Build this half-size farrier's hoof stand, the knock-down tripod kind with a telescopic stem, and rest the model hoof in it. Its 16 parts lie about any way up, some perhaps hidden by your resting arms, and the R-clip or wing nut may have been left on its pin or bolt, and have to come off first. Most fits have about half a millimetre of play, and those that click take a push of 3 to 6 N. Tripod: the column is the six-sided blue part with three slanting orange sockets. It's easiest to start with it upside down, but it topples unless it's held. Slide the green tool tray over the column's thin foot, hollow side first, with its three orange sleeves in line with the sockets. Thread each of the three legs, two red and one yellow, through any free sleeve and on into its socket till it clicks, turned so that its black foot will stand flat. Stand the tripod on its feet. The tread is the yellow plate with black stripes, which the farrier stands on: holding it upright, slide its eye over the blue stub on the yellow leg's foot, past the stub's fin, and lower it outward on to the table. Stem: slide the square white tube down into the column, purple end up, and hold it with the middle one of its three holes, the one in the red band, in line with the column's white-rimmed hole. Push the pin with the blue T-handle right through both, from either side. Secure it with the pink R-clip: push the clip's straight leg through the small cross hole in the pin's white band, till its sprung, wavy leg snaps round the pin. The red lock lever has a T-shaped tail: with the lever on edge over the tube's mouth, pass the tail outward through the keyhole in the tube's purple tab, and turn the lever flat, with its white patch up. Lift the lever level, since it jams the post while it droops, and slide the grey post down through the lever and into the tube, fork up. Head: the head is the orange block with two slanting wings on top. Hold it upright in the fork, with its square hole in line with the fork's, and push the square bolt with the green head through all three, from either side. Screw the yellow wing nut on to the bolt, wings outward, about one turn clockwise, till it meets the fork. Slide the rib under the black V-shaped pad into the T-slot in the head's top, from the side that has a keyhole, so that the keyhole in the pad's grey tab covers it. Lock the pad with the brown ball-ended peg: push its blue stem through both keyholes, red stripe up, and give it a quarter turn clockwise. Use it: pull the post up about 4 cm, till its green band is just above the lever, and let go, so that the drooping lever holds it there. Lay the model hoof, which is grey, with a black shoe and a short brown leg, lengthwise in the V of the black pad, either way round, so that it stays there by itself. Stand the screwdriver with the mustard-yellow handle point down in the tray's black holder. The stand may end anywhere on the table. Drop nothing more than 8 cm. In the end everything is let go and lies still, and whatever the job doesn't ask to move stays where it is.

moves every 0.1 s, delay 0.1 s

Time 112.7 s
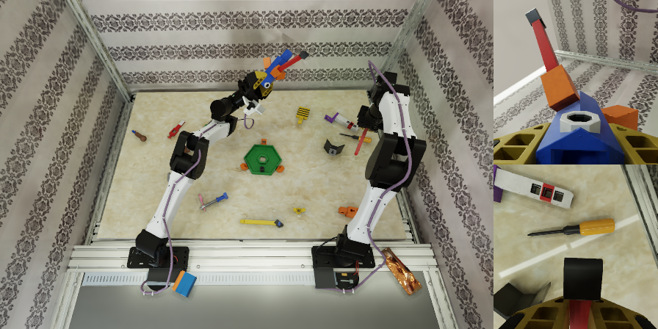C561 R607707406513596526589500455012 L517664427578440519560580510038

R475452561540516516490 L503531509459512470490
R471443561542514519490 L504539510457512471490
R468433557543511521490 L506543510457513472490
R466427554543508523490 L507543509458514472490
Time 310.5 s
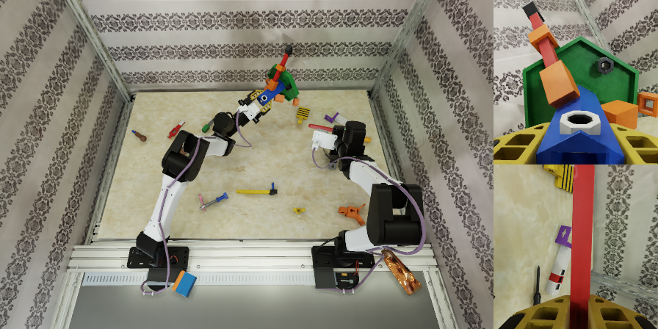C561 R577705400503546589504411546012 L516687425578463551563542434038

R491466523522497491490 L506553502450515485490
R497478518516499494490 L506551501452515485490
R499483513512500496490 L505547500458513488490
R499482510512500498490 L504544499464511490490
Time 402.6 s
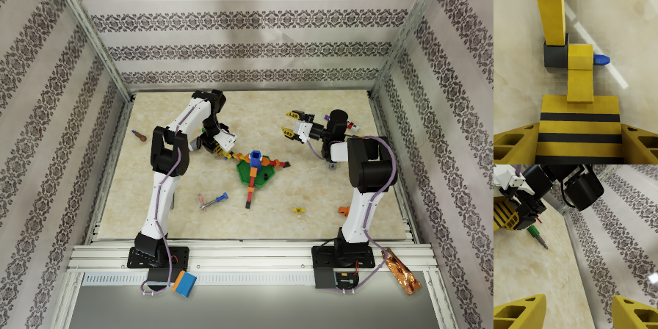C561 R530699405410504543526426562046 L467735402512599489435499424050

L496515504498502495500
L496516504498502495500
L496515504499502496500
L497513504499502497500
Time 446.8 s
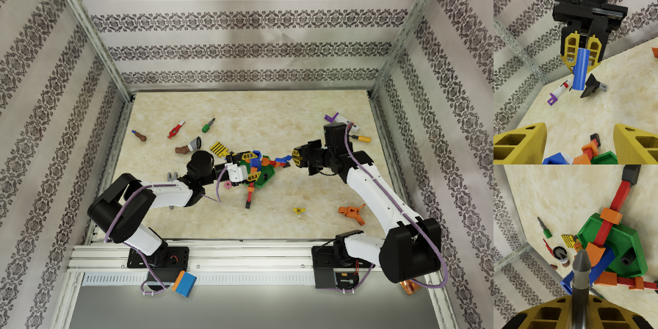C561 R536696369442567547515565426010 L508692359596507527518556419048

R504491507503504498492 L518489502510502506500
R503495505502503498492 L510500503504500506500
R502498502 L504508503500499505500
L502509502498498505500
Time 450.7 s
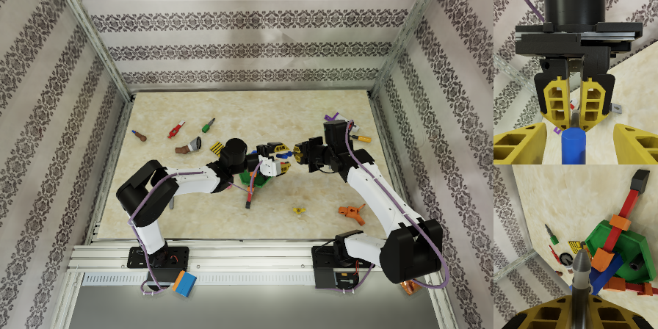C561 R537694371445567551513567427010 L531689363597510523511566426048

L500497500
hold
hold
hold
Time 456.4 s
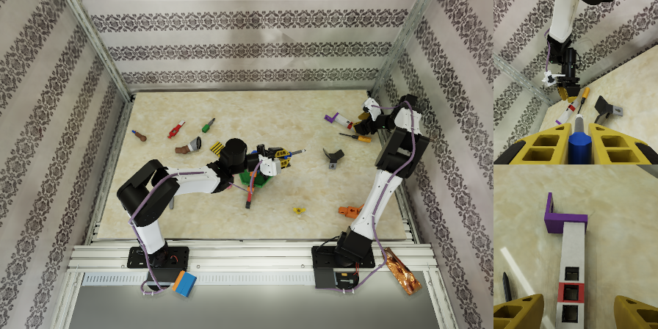C561 R610731429442563552565498576049 L531689363597509523512566426013

R498500498
R499500498
R499501498
R500502498
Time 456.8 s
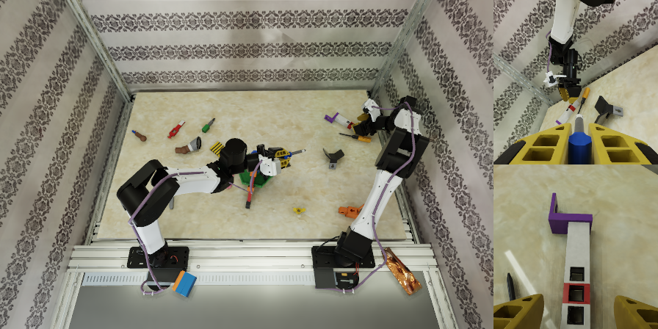C561 R609732428440561552565500576049 L531689363597509523512566426013

hold
hold
R501498501
R501498501
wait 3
R501498500500500499480
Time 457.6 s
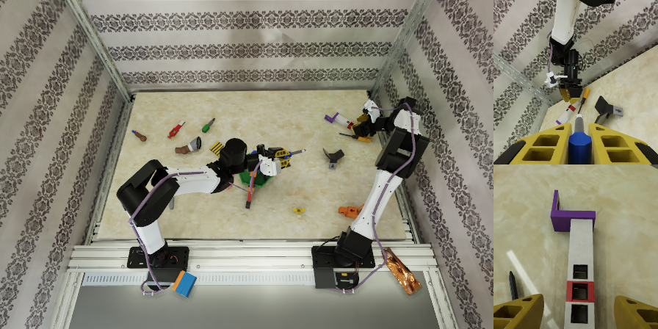C561 R609732428440562551565501576049 L531689363597509523512566426013

R501498500500500499480
R501499500500500499489
R500499500
R500499500
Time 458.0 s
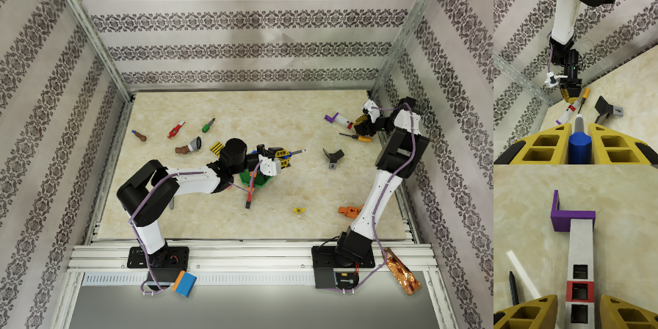C561 R609732428440562551565501576030 L531689363597509523512566426013

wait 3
R500499501
R499500501
R497502503
R495503504
R493505506
R493507507
R491509510
R489510512
R488511513
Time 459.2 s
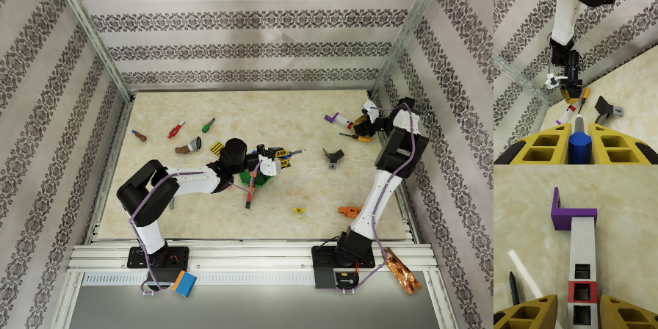C561 R608733428440562550566502575030 L531688363597509523512566426013

R488514513
R491514510
R493515510
R493516510
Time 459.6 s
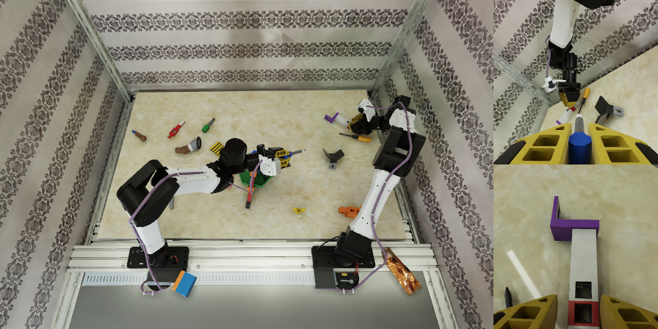C561 R606733430440562551565501576030 L531688363597508523512566426013

R493517510
R491519510
R490521510
R492521508
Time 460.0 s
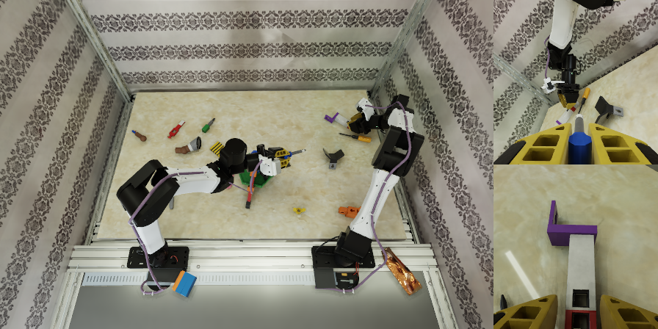C561 R605733431441562551565500576030 L531688363597508523512566426013

R493522507
R495520506
R496519505
R495518505
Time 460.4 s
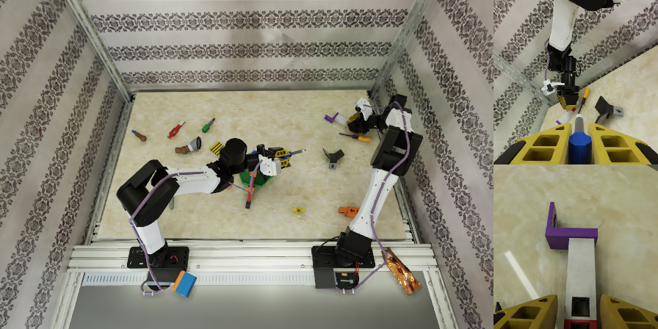C561 R604734432441562551566500576030 L531688363597508523512566426013

R495517505
R495517505
R496516503
R497511502
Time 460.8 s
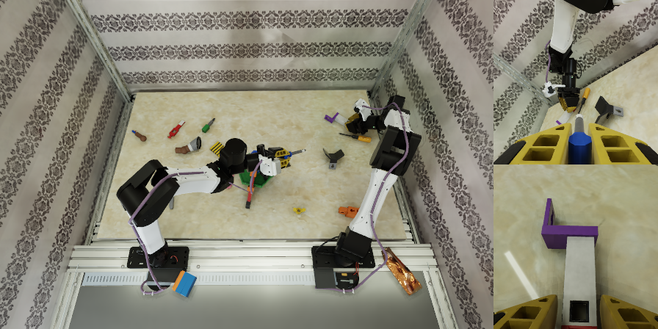C561 R603737433441562551566500576030 L531688363597508523512566426013

R500504501
R501498502
R501497501
R501497500
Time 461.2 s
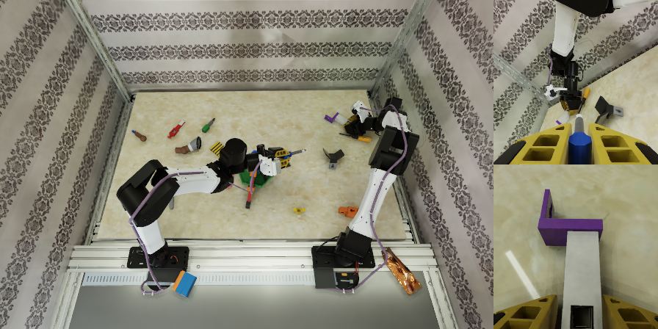C561 R602739433441562551566501575030 L531688363597508523512566426013

R501498500
R501498500
R501498500
R501498500
R501498500
R501498500
R501498500
R501498500500500500470
R501498500500500500470
R500498500500500500480
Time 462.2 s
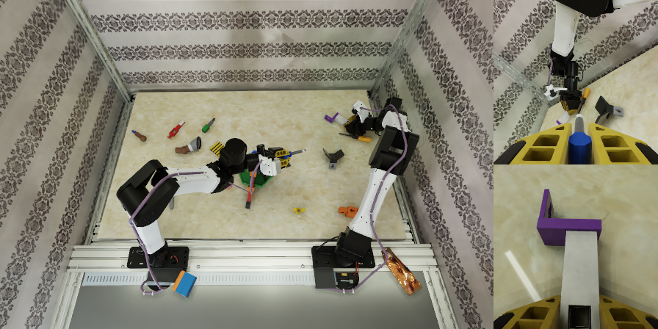C561 R602739433441562551566501575022 L531688363597508523512566426013

R500498500500500500480
R500498500500500500479
R501490500
R502483500
R502475500
R502470500
R501474499
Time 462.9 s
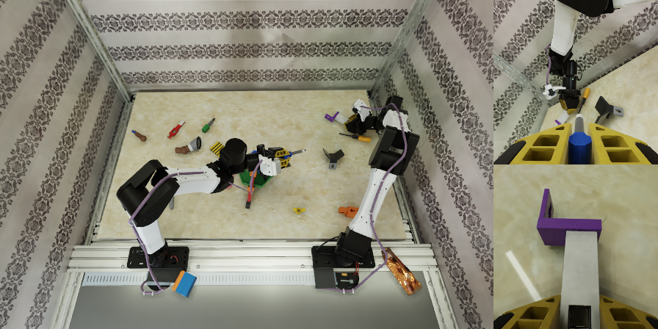C561 R602738433441562551566501575022 L531688363597508523512566426013

R500477500
R500480500
R501480501
R501480501503500499490
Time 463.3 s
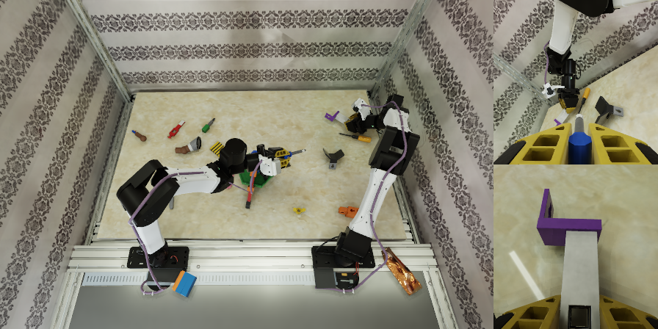C561 R602736433440563549566503575022 L531688363597508523512566426013

R501480502503500499490
R501481502503500499490
R501482502503500499490
R501484502503500499490
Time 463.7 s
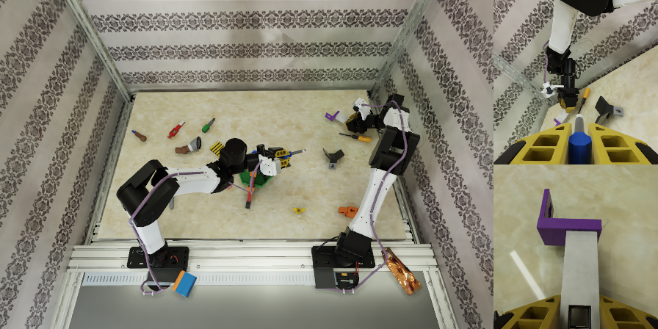C561 R602735433440563549566503575022 L531688363597508523512566426013

R501489502
R501496501
R500502500
R500505499
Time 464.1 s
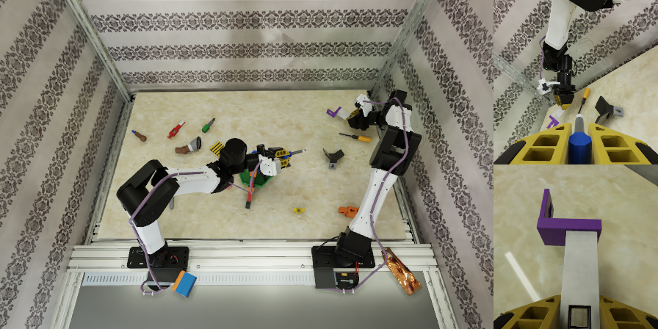C561 R603730434441562551566500575022 L531688363597508523512566426013

R500505499
R500504499
R500504499
R500504499
R500504499
R500504499
R500504499
R499503495499499500490
R498501490499498500490
R495496477499495499490
R491491464499492498490
R488483455500490498490
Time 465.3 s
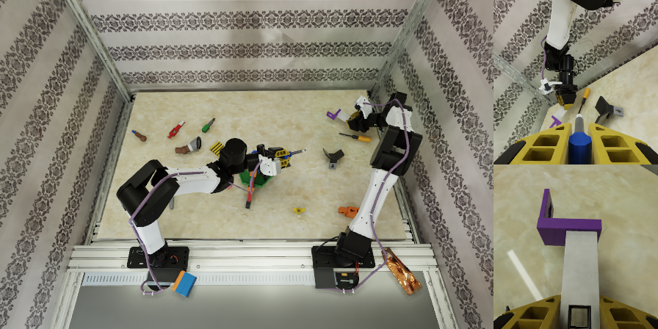C561 R602732430440563549564502576022 L531688363597508523512566426013

R488476455503489497490
R487476457504489497490
R485481456503489498490
R482486455502489499490
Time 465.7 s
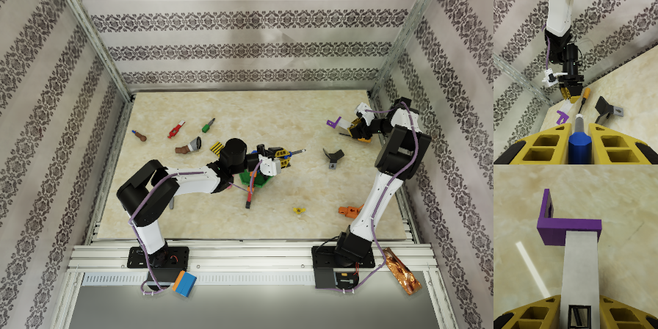C561 R600726417438565544558500582022 L531688363597508523512566426013

R481488452501489500490
R485491465501492501490
R485490465501492501490
R482490462502491501490
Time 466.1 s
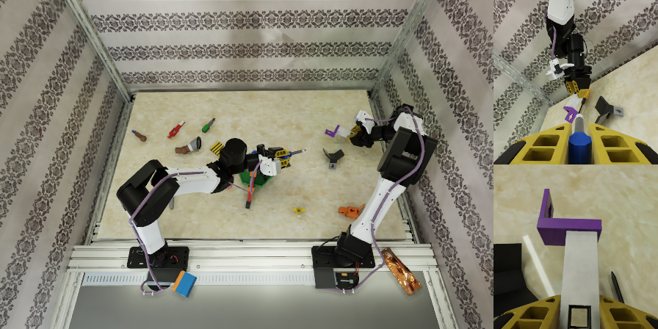C561 R596723405436566540551498586022 L531688363597508523512566426013

R478490453501490502490
R482490462501492502490
R480491463501493503490
R477494460501493503490
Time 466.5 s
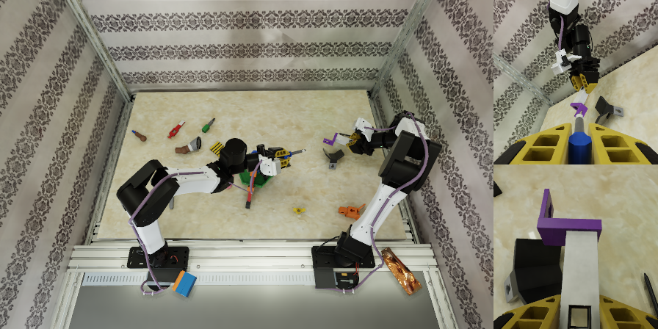C561 R593721395434566536545496589022 L531688363597508523512566426013

R473496453500492504490
R479495465500493504490
R477499467500494504490
R473504465499495505490
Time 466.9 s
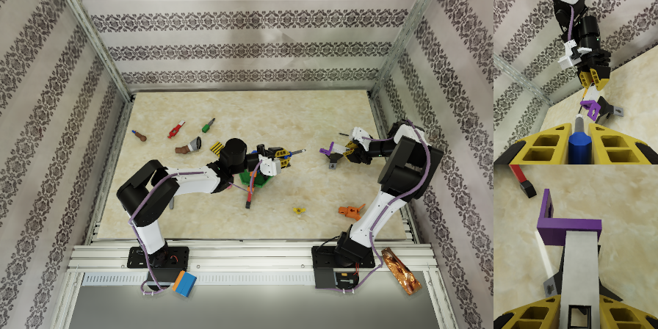C561 R587720384432565532539495592022 L531688363597508523512566426013

R467508458498495505490
R467508462500495504490
R468510466502495502490
R467513468503495502490
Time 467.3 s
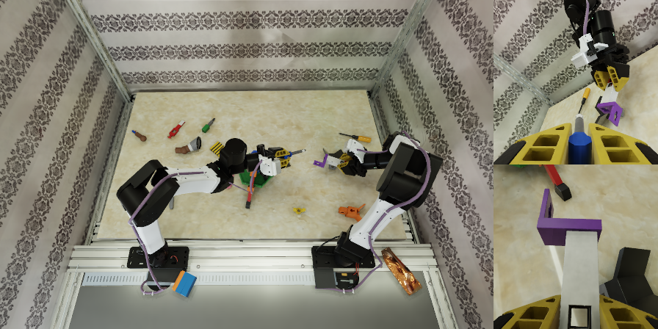C561 R580722372428564528537501593022 L531688363597508523512566426013

R474510478503496502490
R476514481503496502490
R476517483503497502490
R473520479502497503490
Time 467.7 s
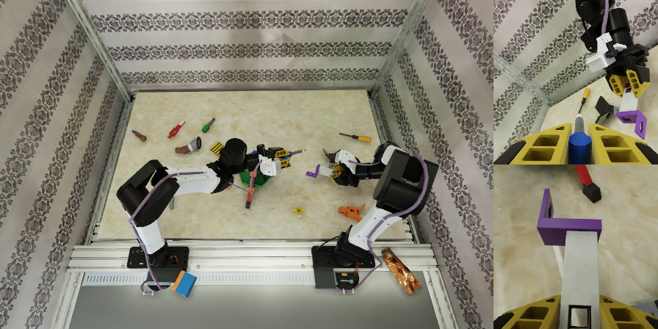C561 R573726364427564525533500594022 L531688363597508523512566426013

R479514485502498502490
R484513493
R486513496
R485514494
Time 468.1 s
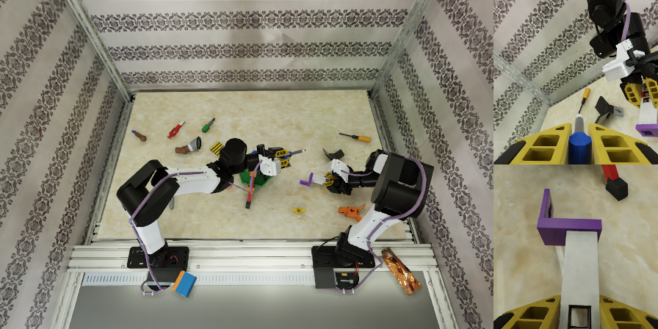C561 R568732359427564524531499595022 L531688363597508523512566426013

R488511495
R491509498
R493510498500500503490
R493512496498500504490
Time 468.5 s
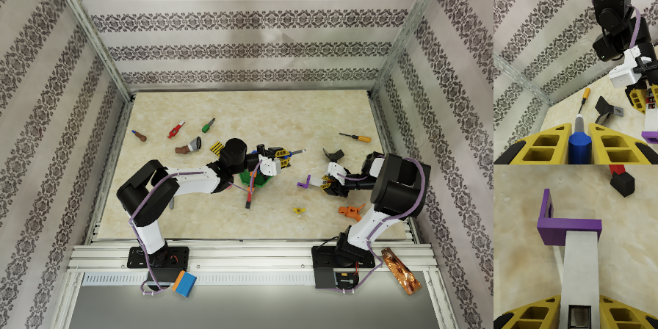C561 R566734359428564526531497595022 L531688363597508523512566426013

R492514494497500504490
R492516493496500504490
R492514492497500504490
R492512492497500504490
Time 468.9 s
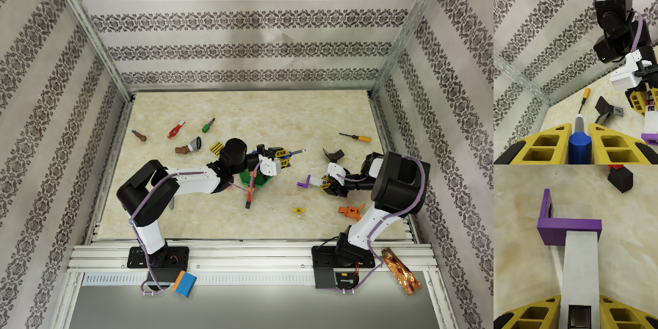C561 R567736360428564526531496595022 L531688363597508523512566426013

R491511492496500504490
R492509492496500504490
R492508492496500504490
R491508491496500504490
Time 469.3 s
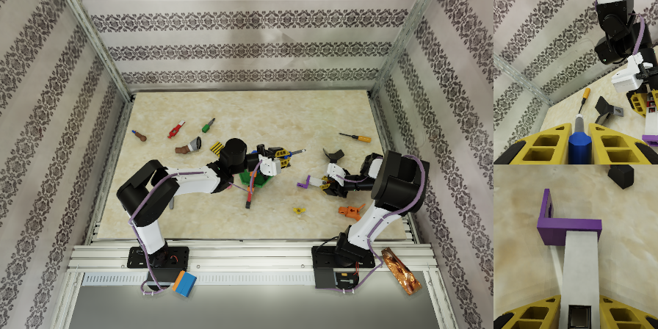C561 R567738360428564527531495595022 L531688363597508523512566426013

R491507491496500504490
R491507491496500504490
R492506492496500504490
R495503496498500503490
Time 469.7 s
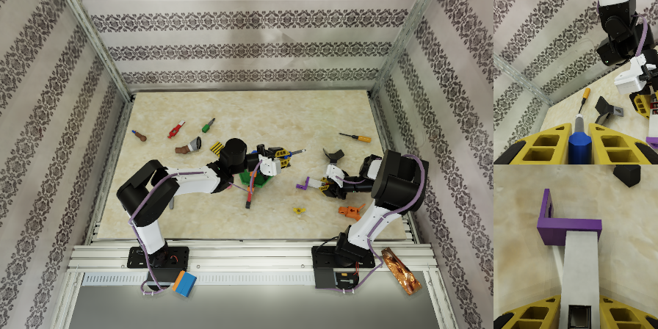C561 R565739358427563525531498595022 L531688363597508523512566426013

R498501499
hold
hold
hold
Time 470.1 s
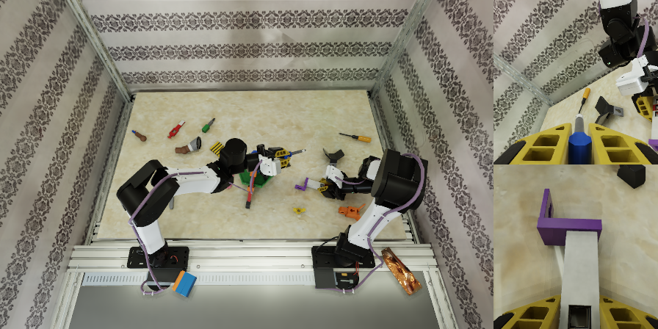C561 R565739358425562525531499595022 L531688363597508523512566426013

hold
R500500499499500500514 L493498498
R500500499500500500510 L486496497
R500496499500500500508 L468492491
R501492499 L451491487
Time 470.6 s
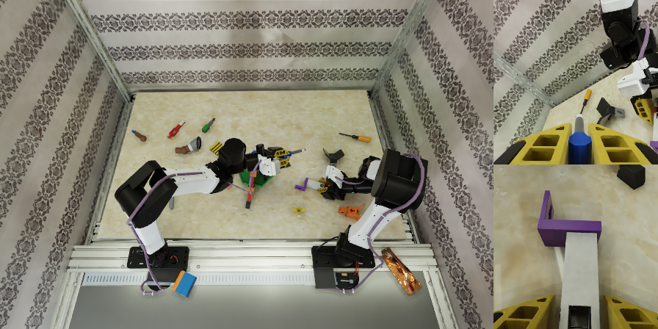C561 R564739358425561525531499595032 L529686363597507523513567427013

R503480498499500499500 L447493486
R505467497498501498500 L453496485498503503490
R508451491492502491500 L472508486496505504490
R510441487486502483500 L484520488494505506490
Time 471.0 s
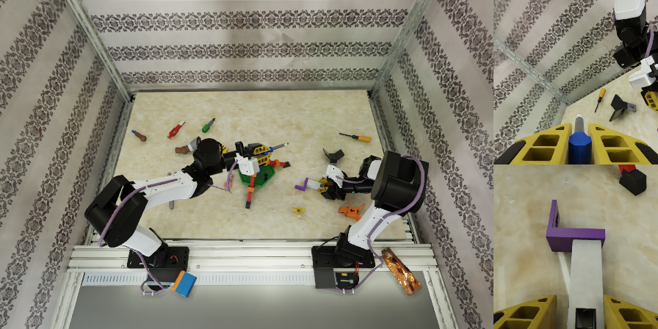C561 R564735357425562524531501595031 L513677361596501527519569431013

R507456482480501479523 L494526491492505507490
R503476477474500478523 L497527493492504507490
R499500476469499475512 L497522495494503506490
R501509481468498470500 L497520495494502505490
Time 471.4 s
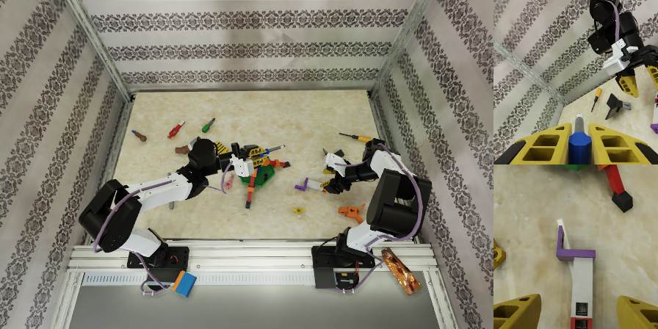C561 R564721356435575516530506595053 L512677359597503525516569429013

R503509489472498464500 L497520495495502505490
R506509494475498460500 L497519496495502505490
R508505498481499456500 L497516496495502504490
R510501502486499453500 L498510498497502503490
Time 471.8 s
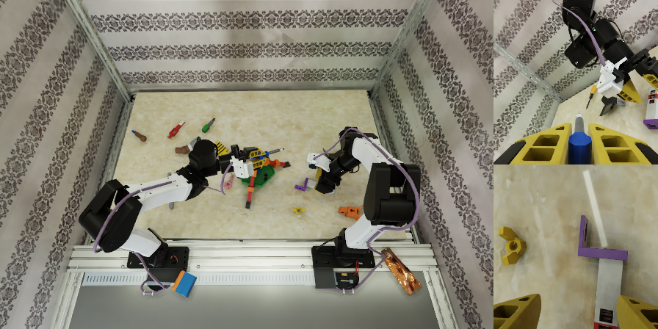C561 R558724355459591491526522594053 L511680359597506524514567427013

R510495506494500452500 L499506498
R510490509499500451500 L500502499
R511486511504500455500
R511484513508500459500
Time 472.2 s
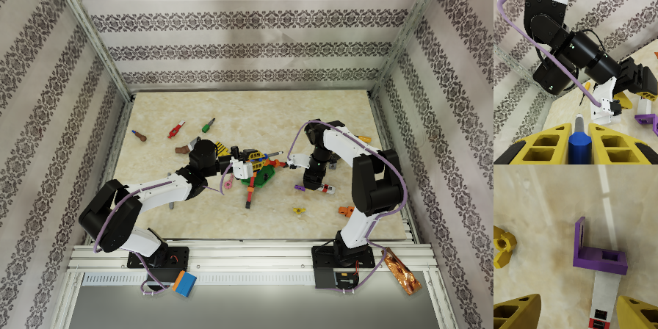C561 R553725357496598483528517594053 L511682358597509523511566426013

R515484510508501467500
R517484509507501474500
R519486507505502481500
R519488506504501486500
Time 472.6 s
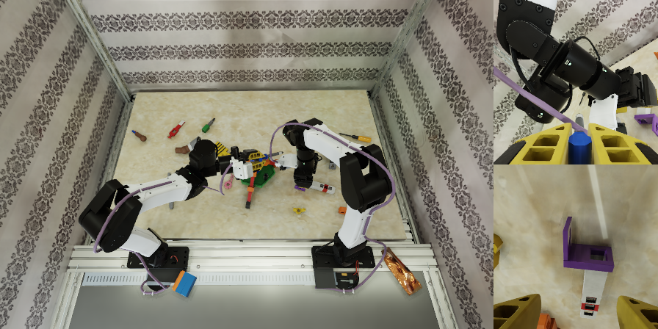C561 R551724359519597488530506595053 L511683358597509523511566426013

R517489505503500489500
R515489504502499490500
R514490504502499491500
R514490504502499491500
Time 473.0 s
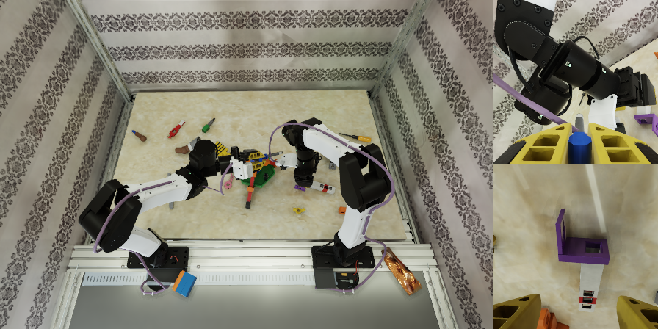C561 R552724359523597488531504595053 L511683358597509523511566426013

R512491504502499492500
R510494503502499494500
R507496502501499496500
R504498501
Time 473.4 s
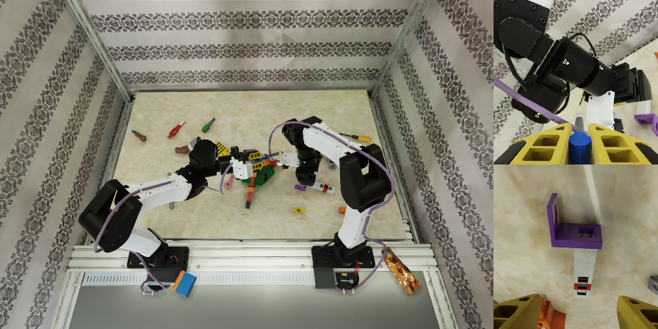C561 R554722360529595490531501595053 L511683358597509523511566426013

R501499501
hold
hold
hold
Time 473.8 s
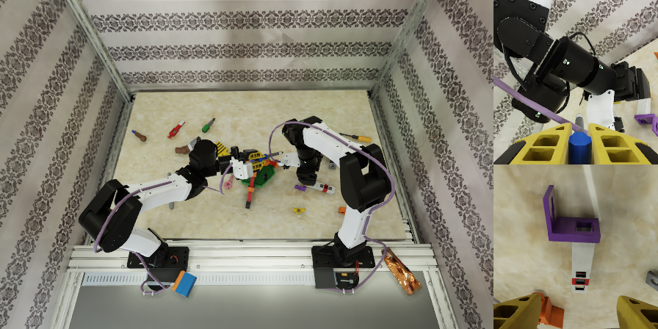C561 R555721360531595490530500595053 L511683358597509523511566426013

hold
R502507500499501497500
R506513499498501494500
R511525498497501489500
R514530497497501486500
R513528496498501487500
R511525497499501491500
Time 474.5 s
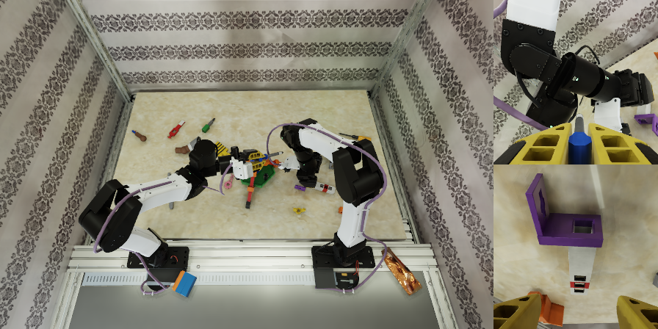C561 R558727359540591485531502595053 L511683358597509523511566426013

R509521499501501495500
R509521499502501497500
R509522498
R509521498
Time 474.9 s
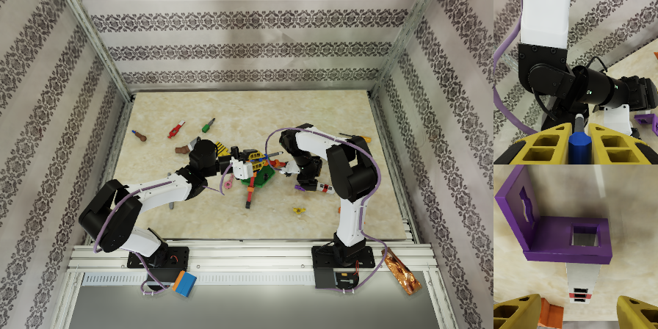C561 R560731359545588484531501595053 L511683358597509523511566426013

R507517499
R507515500
R507515500
R507516498
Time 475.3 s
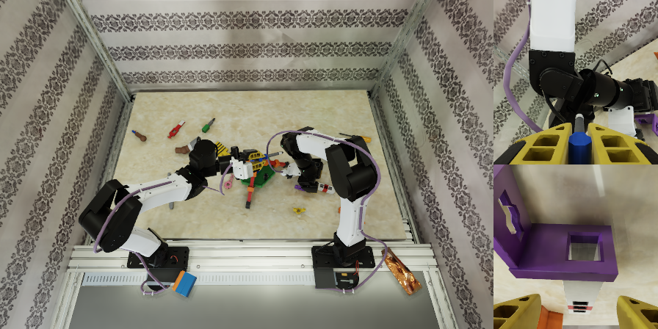C561 R562734358545588485532500595053 L511683358597509523511566426013

R507516497
R506514498
R506513499
R506512499
